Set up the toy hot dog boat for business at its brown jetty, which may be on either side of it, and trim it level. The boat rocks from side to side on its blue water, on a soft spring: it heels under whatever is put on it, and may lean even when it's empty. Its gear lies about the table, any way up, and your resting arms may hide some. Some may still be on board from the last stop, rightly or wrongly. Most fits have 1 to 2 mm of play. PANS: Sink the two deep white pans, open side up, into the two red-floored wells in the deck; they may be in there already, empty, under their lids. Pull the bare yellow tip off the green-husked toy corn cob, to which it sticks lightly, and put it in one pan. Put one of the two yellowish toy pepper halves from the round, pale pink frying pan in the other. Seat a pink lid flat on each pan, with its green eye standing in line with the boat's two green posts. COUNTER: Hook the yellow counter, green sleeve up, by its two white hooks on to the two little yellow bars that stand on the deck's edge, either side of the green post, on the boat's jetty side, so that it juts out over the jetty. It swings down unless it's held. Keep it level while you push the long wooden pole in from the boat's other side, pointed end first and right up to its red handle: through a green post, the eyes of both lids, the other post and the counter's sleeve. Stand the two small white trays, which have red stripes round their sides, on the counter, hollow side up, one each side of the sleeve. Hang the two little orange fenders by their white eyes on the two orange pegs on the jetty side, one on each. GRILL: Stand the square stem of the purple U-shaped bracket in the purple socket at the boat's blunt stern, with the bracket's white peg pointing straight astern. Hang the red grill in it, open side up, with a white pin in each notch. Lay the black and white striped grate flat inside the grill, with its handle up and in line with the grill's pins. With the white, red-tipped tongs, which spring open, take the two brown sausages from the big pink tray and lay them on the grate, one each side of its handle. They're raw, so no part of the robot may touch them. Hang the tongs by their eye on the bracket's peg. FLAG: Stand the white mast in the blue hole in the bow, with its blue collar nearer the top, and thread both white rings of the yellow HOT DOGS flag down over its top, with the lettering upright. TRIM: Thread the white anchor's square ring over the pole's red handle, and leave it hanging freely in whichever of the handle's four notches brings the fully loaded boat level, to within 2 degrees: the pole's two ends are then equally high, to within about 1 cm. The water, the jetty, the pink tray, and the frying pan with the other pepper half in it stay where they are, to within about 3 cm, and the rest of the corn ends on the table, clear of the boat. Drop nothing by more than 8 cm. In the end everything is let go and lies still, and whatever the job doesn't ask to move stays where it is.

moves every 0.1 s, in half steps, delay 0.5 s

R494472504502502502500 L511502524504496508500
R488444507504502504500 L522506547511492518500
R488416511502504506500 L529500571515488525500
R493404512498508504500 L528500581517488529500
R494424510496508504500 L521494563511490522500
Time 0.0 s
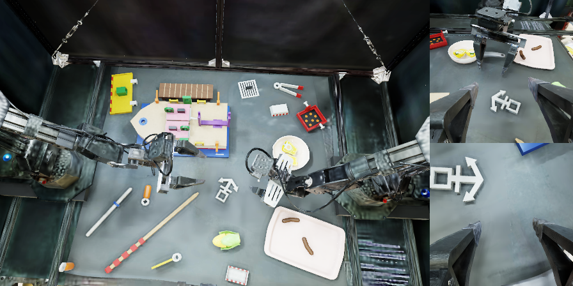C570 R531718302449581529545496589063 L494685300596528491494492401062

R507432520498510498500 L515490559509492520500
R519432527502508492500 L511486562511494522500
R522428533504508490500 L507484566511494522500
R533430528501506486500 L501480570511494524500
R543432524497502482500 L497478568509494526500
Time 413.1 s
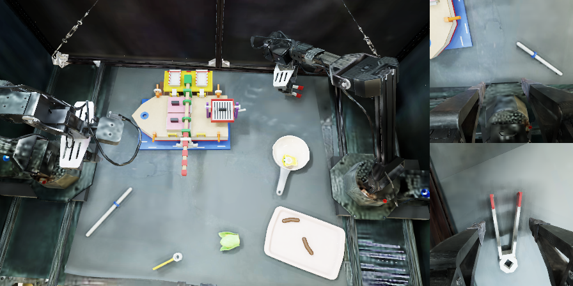C570 R570723385548585480465498406053 L429670309516599499494500400045

R500504500
hold
hold
hold
hold
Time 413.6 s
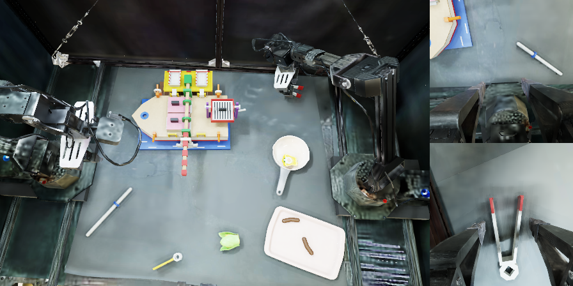C570 R571725385548585480465498406053 L429670309516599499494500400045

R500500502500500498460
R500502500500500498460
R498500502500500500468
R496500502500500500487
R496500502500500500494
R498500500500500500494
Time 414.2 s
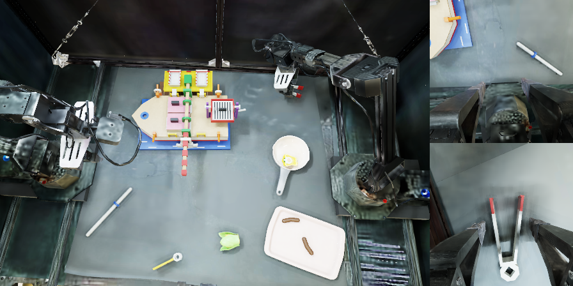C570 R572725385548585480465498406047 L429670309516599499494500400045

R498500500500500500495
hold
hold
hold
hold
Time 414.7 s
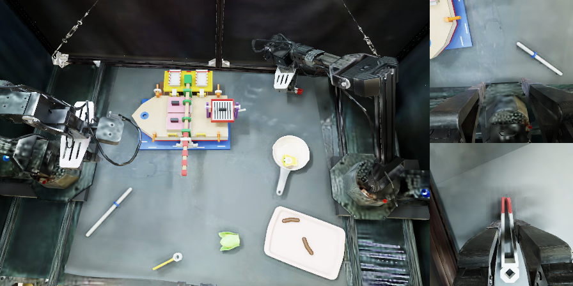C570 R572725385549585480465498406014 L429670309516599499494500400045

hold
R492462500502498504490
R484426501502498506490
R460418492503494514490
R439426481501490520490
R425438471499488524490
R439452475501490520490
R441454475501490520490
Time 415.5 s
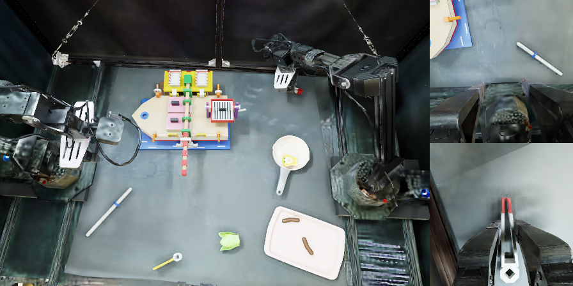C570 R572723385549585479464498407014 L429670309516599499494500400045

R437452471499488522490
R428446465499486526490
R443454473501488522490
R430444461499486526490
R414432450498484534490
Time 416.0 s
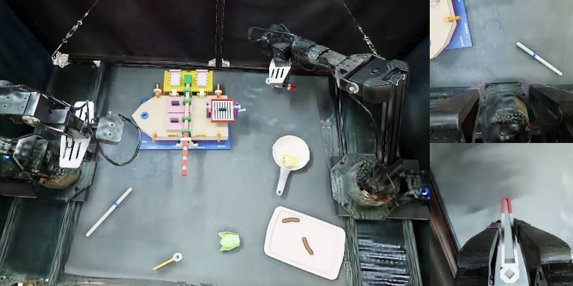C570 R561712381539590480468493405014 L429670309516599499494500400045

R399418433496480540490
R396412425496478542490
R404410420496476542490
R410406418494476542490
R414406414494476542490
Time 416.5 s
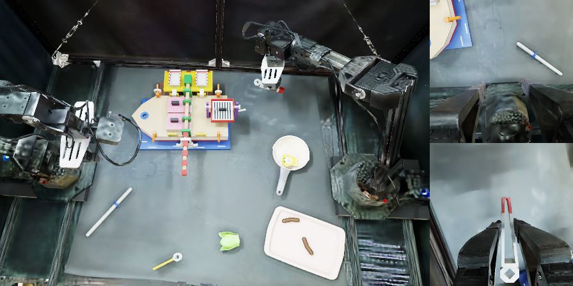C570 R548705374526595480476486404014 L429670309516599499494500400045

R418408410494474542490
R428428413494476538490
R438444419494478534490
R449460426493482528490
R453470426491484528490
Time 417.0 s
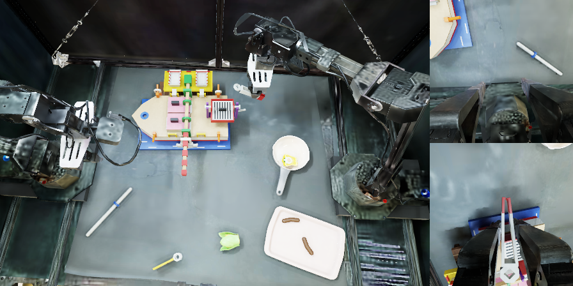C570 R528689358501597477496477403014 L429670309516599499494500400045

R450474424491484528490
R451476426491484528490
R452476424491484530490
R454476422491484530490
R454474422491486530490
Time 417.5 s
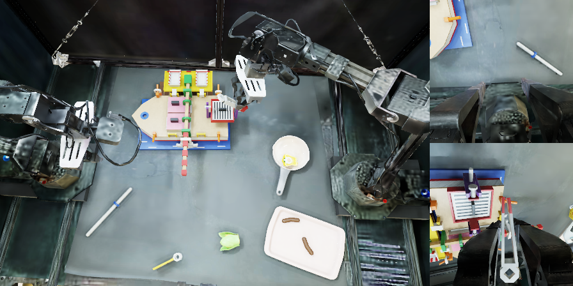C570 R514677342482594470516473405014 L429670309516599499494500400045

R456470420491488530490
R458468418489490533490
R460466420489490533490
R462466420489492531490
R464464418489492531490
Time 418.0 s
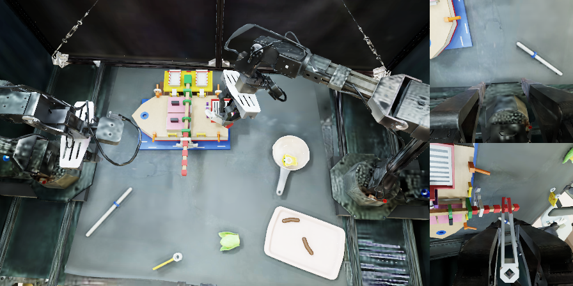C570 R504673328467586462532472409014 L429670309516599499494500400045

R464462418489492533490
R468460417489496533490
R470456417487498533490
R472456417487498533490
R476456417487502533490
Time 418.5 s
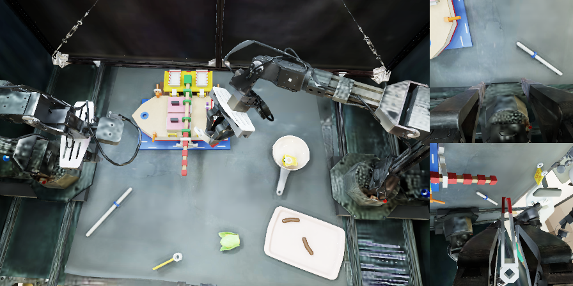C570 R495668313453575453543474414014 L429670309516599499494500400045

R480454417485506533490
R482456423485506529490
R488458422485512529490
R492460420483518529490
R497468436485516523490
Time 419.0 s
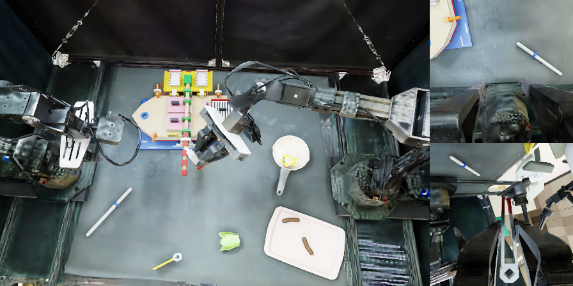C570 R487661297439559447551478417014 L429670309516599499494500400045

R511486439485524517490
R523502443485534513490
R540528450488536501490
R552550462491534488490
R549554480495530484490
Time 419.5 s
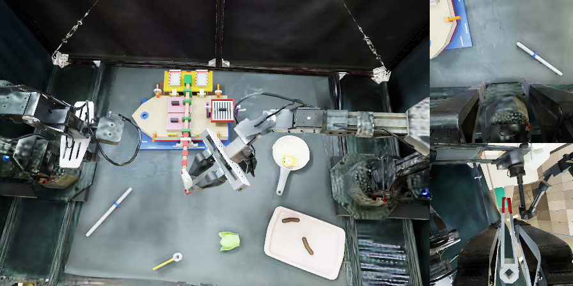C570 R484653280424539448549482415014 L429670309516599499494500400045

R552560490499524480490
R556566491501518478490
R558570493503516476490
R544554492503512482490
R546554492503508482490
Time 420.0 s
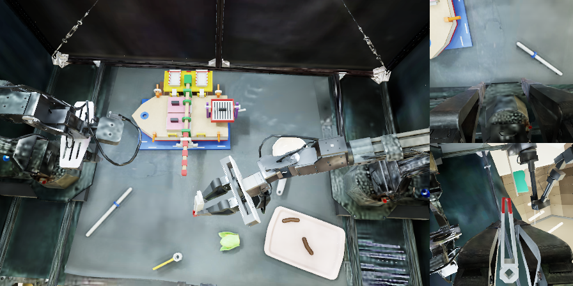C570 R490657270412532465529478407014 L429670309516599499494500400045

R554560494503508480490
R562570495505508474490
R550554494505504480490
R552556496505504478490
R558560495503506474490
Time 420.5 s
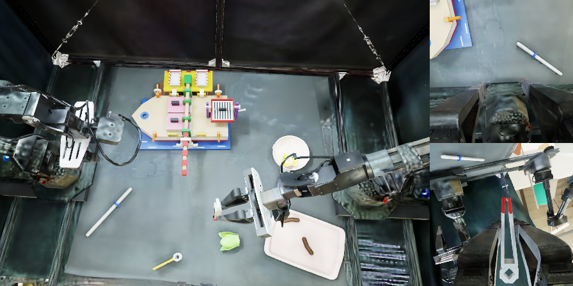C570 R500668269414545477513477404014 L429670309516599499494500400045

R568568495505504472490
R554554494505502478490
R556554497505500478490
R564560497507500476504
R572566497509500472490
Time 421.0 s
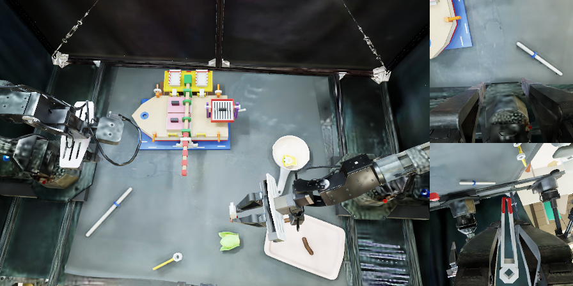C570 R511679269420557483505479402014 L429670309516599499494500400045

R556552495507498478495
R560552497507496478495
R568556501507496476495
R580562500509496472490
R562550499507498476490
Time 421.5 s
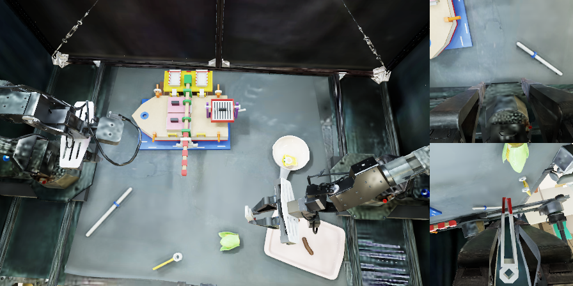C570 R523689269430570487499481402014 L429670309516599499494500400045

R562550501509496476490
R564550505509496476504
R568552507509496474500
R560546505507498478490
R548538506505498482490
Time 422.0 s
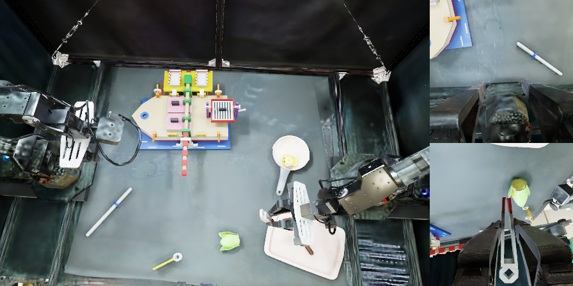C570 R535697268441580489497485401014 L429670309516599499494500400045

R538536504505496486515
R530536503505496488515
R526536503506496490511
R526536501506496490500
R524532501504496490500
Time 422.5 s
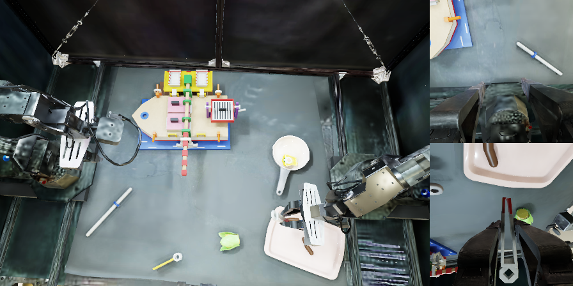C570 R546704269453588492496489401014 L429670309516599499494500400045

R522532503504496490500
R522532503506498490500
R520530505506498492500
R520528505506498492500
R518524505504498492500
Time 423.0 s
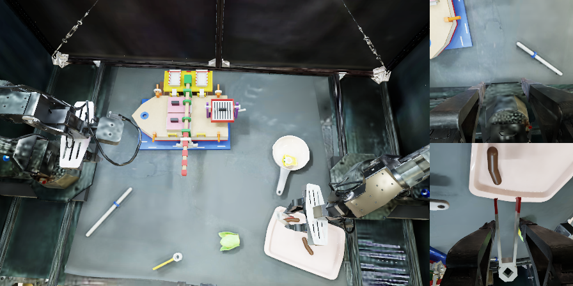C570 R549708269457590492496490401028 L429670309516599499494500400045

R516520503504498492500
R514520503504498494500
R514520503506496494500
R514518503504496494500
R510512502504498496500
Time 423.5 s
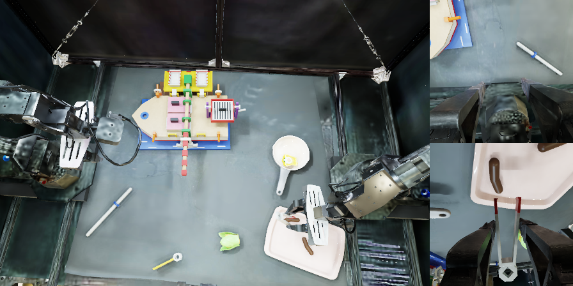C570 R551710269458591493496490401028 L429670309516599499494500400045

R508508502
R504504500
R502502502
hold
hold
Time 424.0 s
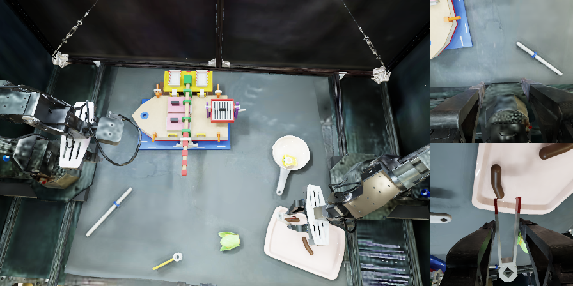C570 R552712269460591493497491400028 L429670309516599499494500400045

R508498504504496506500
R514496505511492514500
R520498505515486519500
R520500503515482519500
R512500501513486513500
R504504502506492508500
R502510502
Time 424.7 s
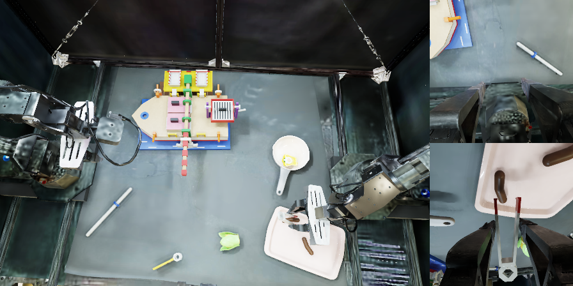C570 R554713270460591495497494400028 L429670309516599499494500400045

R502512500
R502512500
R500510498
R500512498
R500514500
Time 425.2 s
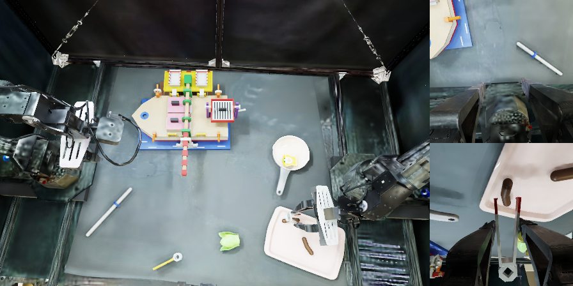C570 R557713271451587499505502400028 L429670309516599499494500400045

R500508500
hold
hold
hold
R500502500502500498485
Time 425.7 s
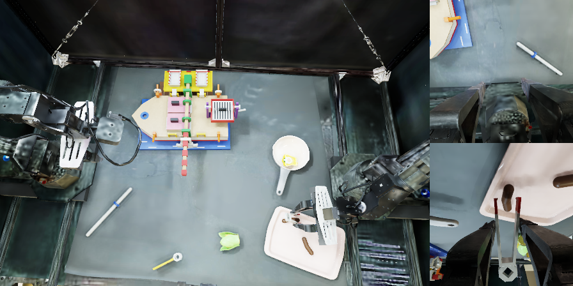C570 R557716271451587499505502400028 L429670309516599499494500400045

R500502500502500498485
R500500500500500500491
R498498498500500500492
R500498498500500500492
R498498498500500500492
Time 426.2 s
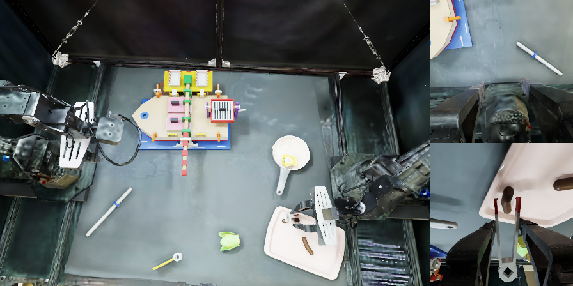C570 R557717271451587499506502400025 L429670309516599499494500400045

hold
hold
hold
hold
R496476496
R492452494498500504490
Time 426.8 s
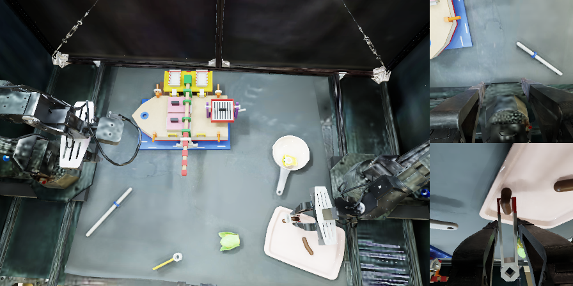C570 R557717271451587499506502400021 L429670309516599499494500400045

R488446495494502506490
R486452497494504506490
R472458491492504508490
R459462490491504512490
R429448483487504523490
R405432478483504531490
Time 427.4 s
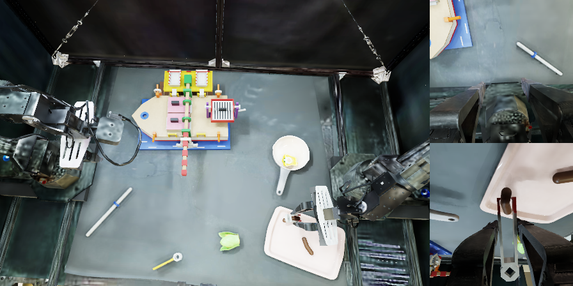C570 R556713271451587499506503400021 L429670309516599499494500400045

R391420475482502535490
R389414477482500537490
R389408479482498537490
R391404483482496537490
R393400487484492535490
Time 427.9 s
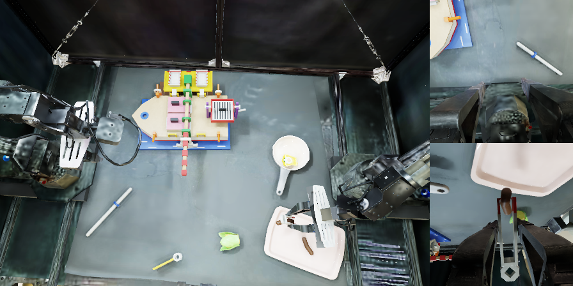C570 R548703268443582495505497400021 L429670309516599499494500400045

R393398491486490535490
R394396501487486533490
R396396507489484531490
R409408518491484524490
R435434523497486514490
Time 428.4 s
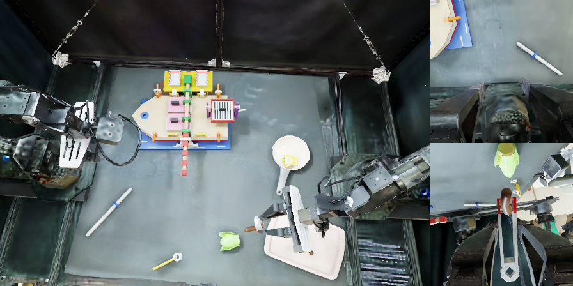C570 R524686264424563485508485401021 L429670309516599499494500400045

R431434533500482510490
R438446549510482504490
R445462571514486497490
R455472576514488493490
R470478553510492496490
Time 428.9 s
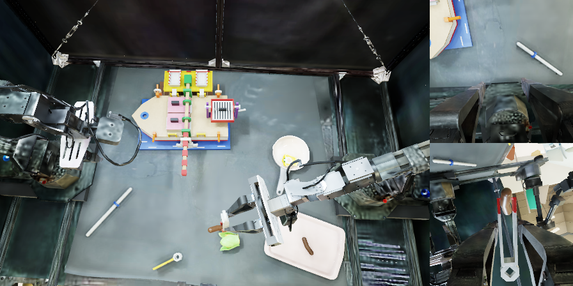C570 R503668264415545472521479404021 L429670309516599499494500400045

R481486559510498494490
R487492567510500490490
R488496583511502485490
R491494568510504490490
R495494568509506488490
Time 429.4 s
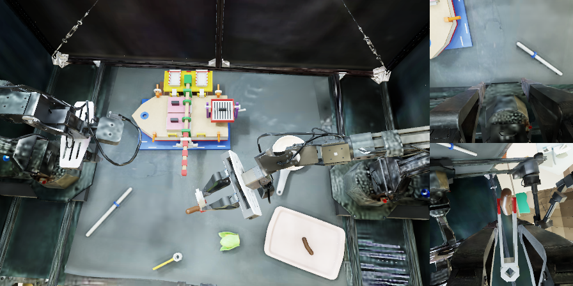C570 R491661276420548465531483406021 L429670309516599499494500400045

R501498570509506486490
R502500586511508483490
R501496570508508490490
R505498568508510490490
R511502570507510488490
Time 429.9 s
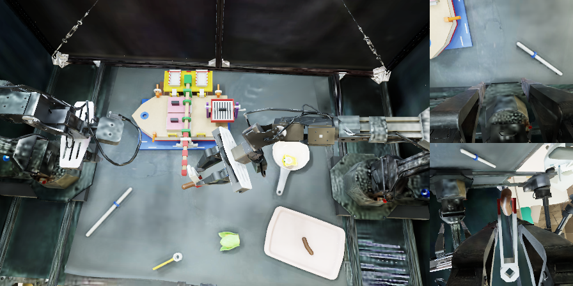C570 R488663289426559468530487405021 L429670309516599499494500400045

R514506579509512484490
R509500568508510490490
R513502565508512490490
R517506569507512488490
R520512579509514484490
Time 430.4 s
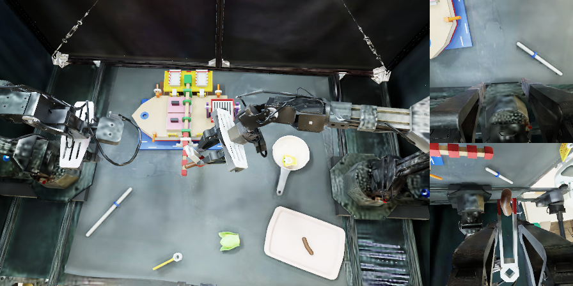C570 R489667303433570476525490404021 L429670309516599499494500400045

R517502565508512490490
R519502565508512490490
R523504569507514488490
R528508577507516486490
R523500565506514490490
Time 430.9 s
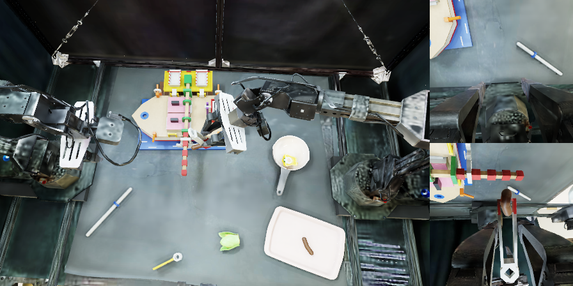C570 R492673318441579484517493402021 L429670309516599499494500400045

R527504561505512488490
R529506557505512488490
R531506557505514488490
R526502551506512490490
R520498539506510494490
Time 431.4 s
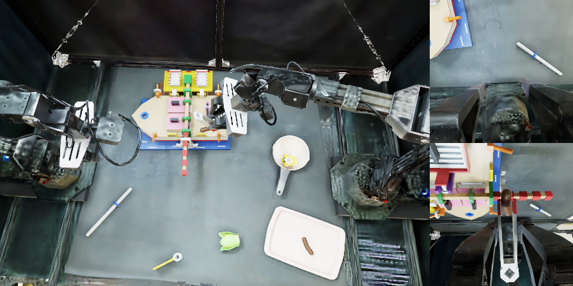C570 R497678332451587493508497400021 L429670309516599499494500400045

R513500527504508498490
R509502522504506500490
R507502518
R509506514502506500490
R511506512
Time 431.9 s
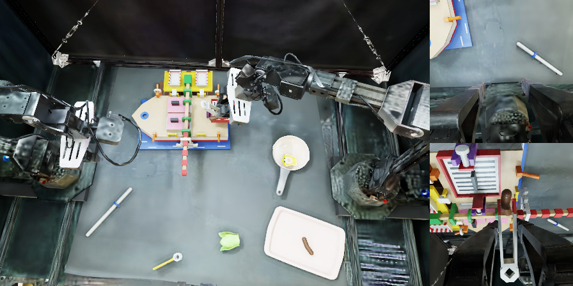C570 R502683342460592499501499400021 L429670309516599499494500400045

R511506512
R513504511500504498490
R513504511
R510500510
R508496508
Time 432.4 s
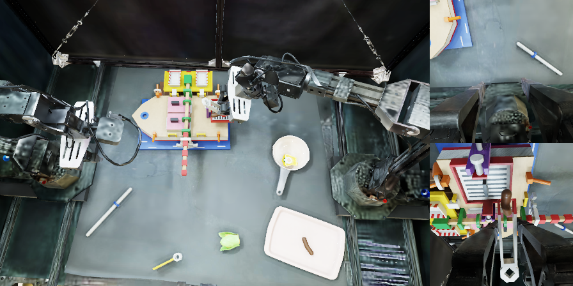C570 R503685345461592502499501400021 L429670309516599499494500400045

R508494506
R508494504
R508494506
R506490506
R504488504
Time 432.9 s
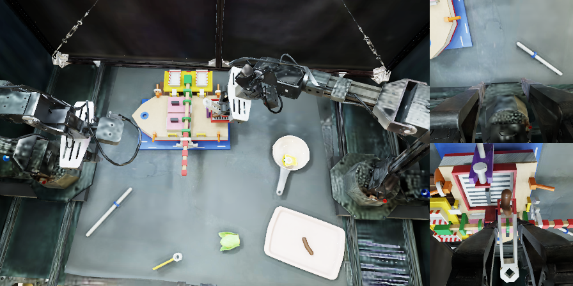C570 R503687346462593502498501400021 L429670309516599499494500400045

R502488500
R500490500
R500494500
hold
hold
